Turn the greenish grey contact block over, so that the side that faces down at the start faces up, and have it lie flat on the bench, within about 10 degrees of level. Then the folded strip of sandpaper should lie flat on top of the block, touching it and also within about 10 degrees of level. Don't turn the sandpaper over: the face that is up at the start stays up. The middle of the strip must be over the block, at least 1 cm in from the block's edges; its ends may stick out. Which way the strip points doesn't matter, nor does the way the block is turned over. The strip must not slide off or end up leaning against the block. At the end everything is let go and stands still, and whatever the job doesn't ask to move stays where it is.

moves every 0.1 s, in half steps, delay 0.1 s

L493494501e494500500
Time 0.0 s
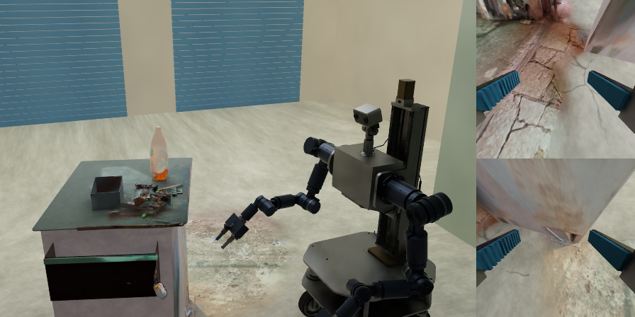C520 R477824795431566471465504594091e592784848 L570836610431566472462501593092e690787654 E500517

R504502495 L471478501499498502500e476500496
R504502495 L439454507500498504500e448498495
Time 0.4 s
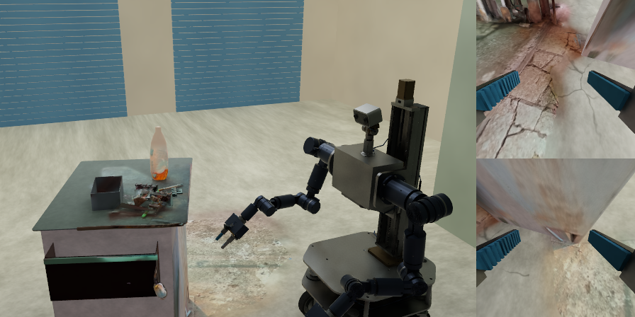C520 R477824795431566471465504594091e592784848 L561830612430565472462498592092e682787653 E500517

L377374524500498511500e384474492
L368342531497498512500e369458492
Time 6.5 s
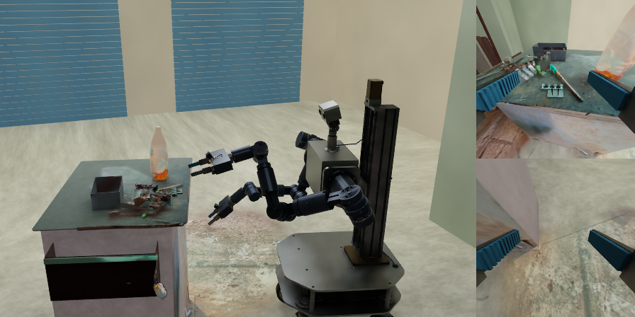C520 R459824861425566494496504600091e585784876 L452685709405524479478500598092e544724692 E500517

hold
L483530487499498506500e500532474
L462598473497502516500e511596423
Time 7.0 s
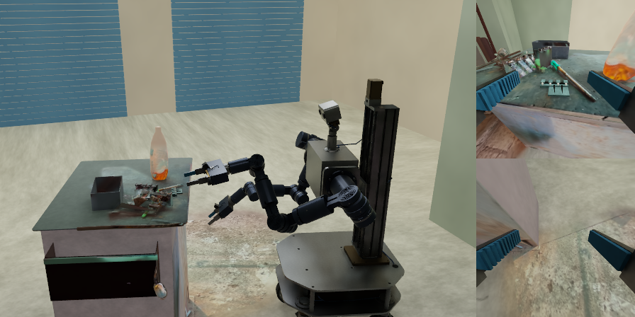C520 R459824861425566494496504600091e585784876 L447699706404518479479500598092e545735683 E500517

L498516498
hold
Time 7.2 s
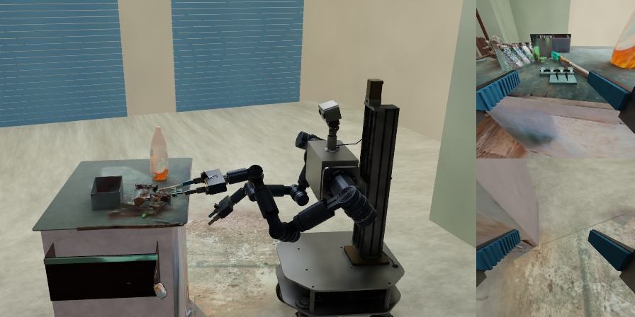C520 R459824861425566494496504600091e585784876 L446704705403516480479501598092e546740679 E500517

hold
hold
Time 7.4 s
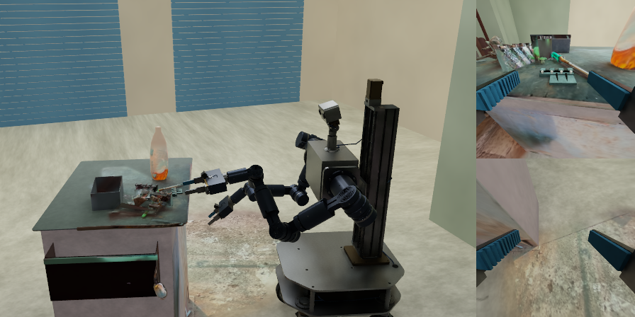C520 R459824861425566494496504600091e585784876 L446704705403516480480501598092e547740679 E500517

L490502499500500498483
L482504500500500498483
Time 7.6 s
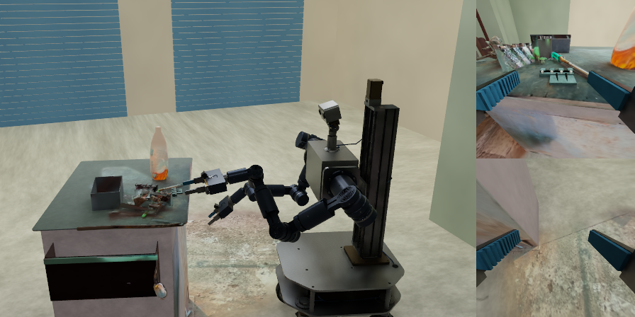C520 R459824861425566494496504600091e585784876 L446704705403516480480500598086e546740679 E500517

L482504502500502500495
L484506501
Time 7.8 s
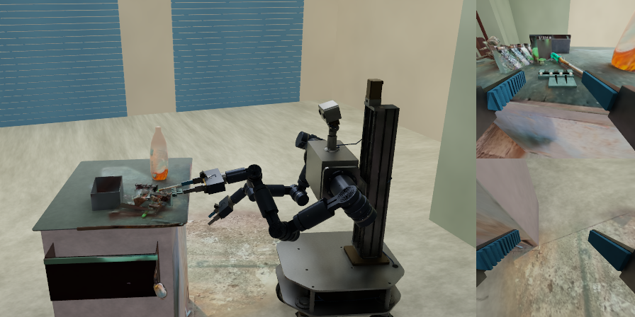C520 R459824861425566494496504600091e585784876 L444704705403516480480500598076e546739679 E500517

L486506499
L488502501
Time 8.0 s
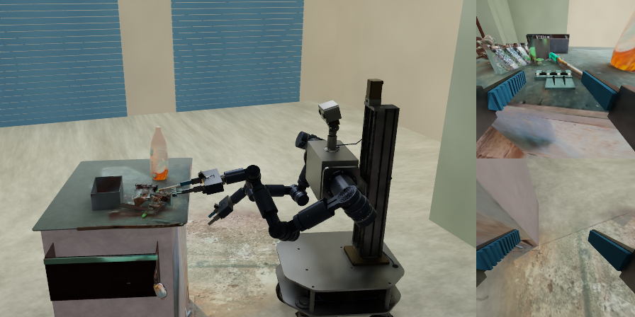C520 R459824861425566494496504600091e585784876 L442704705403516481481500598076e546739679 E500517

L490502499
L490504499
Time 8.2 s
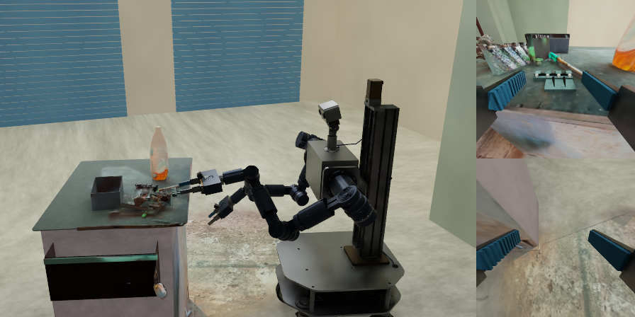C520 R459824861425566494496504600091e585784876 L441705705403516481481500598076e546739679 E500517

L490504497
L492502497
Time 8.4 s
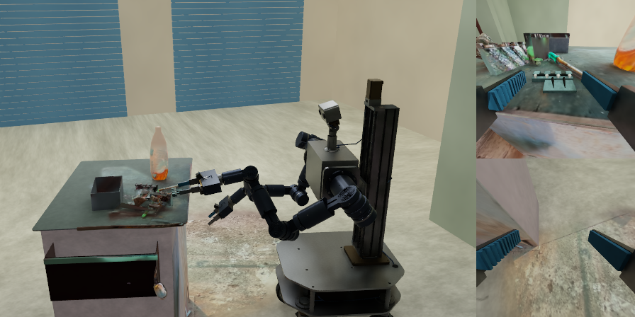C520 R459824861425566494496504600091e585784876 L440705705403516481481500598075e546739678 E500517

L492502499
L492502499
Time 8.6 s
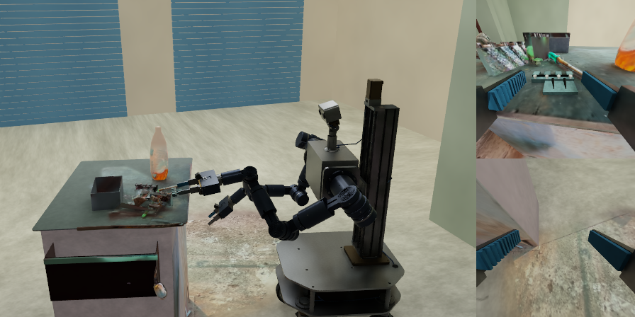C520 R459824861425566494496504600091e585784876 L439705705403516481481500598075e546738678 E500517

L494502499
L494502497
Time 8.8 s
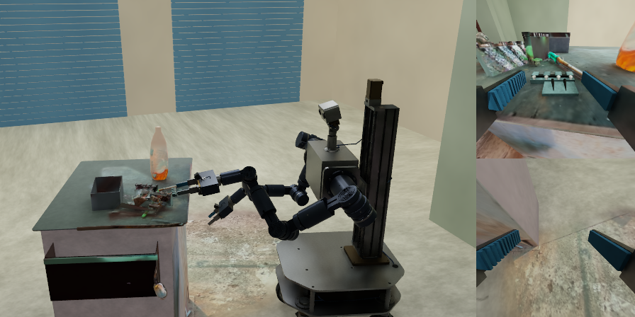C520 R459824861425566494496504600091e585784876 L438706705403516481481500598075e546738678 E500517

L494502497
hold
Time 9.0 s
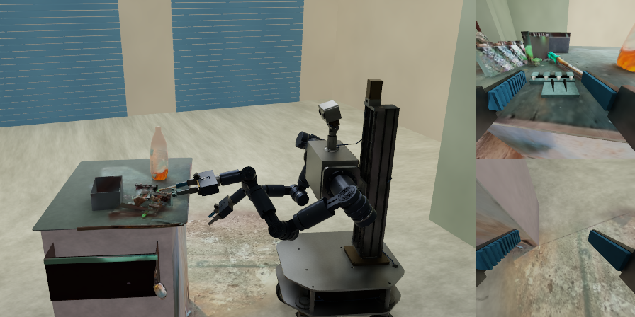C520 R459824861425566494496504600091e585784876 L438706705403516481481500598075e546738678 E500517

L498500500
L496500500
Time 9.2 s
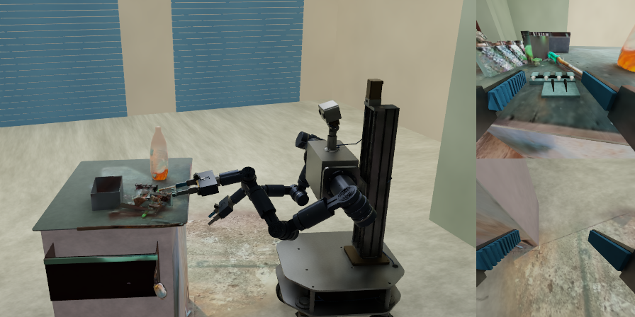C520 R459824861425566494496504600091e585784876 L438706705403516481481500598075e546738678 E500517

L496502500
L496502500
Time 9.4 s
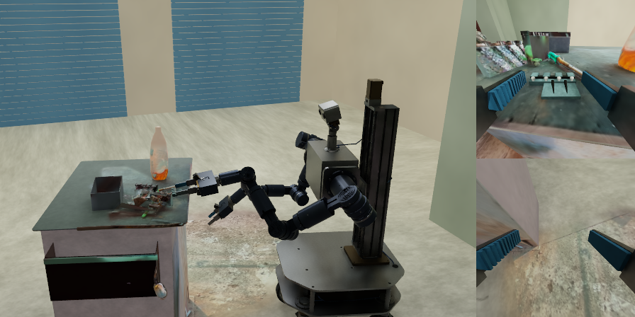C520 R459824861425566494496504600091e585784876 L437706704403516481481500598075e545738678 E500517

L496502500
L496502500
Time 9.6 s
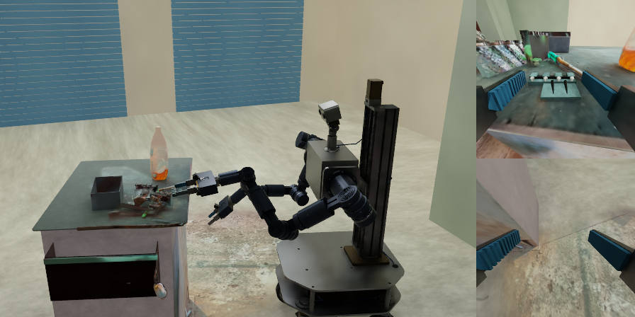C520 R459824861425566494496504600091e585784876 L437706704403516481481500598075e545738678 E500517

L496502500
L496502498
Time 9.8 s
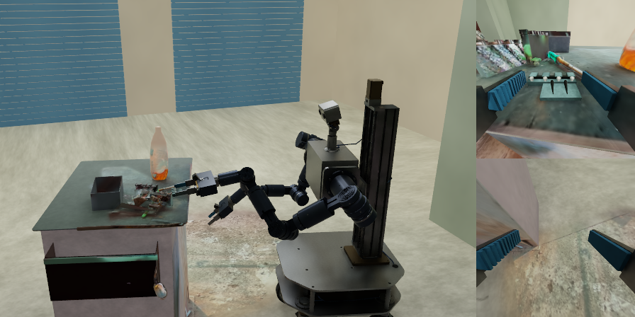C520 R459824861425566494496504600091e585784876 L436706704403516481481500598075e545738678 E500517

L496502498
L496502500
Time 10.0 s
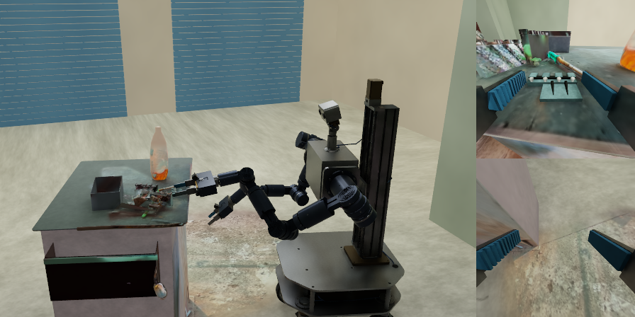C520 R459824861425566494496504600091e585784876 L436706704403516481481500598075e545738678 E500517

hold
hold
